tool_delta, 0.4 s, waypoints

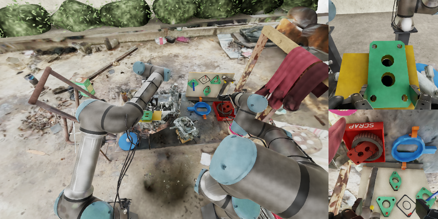R 394 654 637, 1 64 77, -100 0 1, 88. L -127 756 597, -1 66 -75, -100 1 3, 70. Camera 924, -1 77 63, 100 2 0

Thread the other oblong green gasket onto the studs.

R501499500500501500499 L498498504500500500459
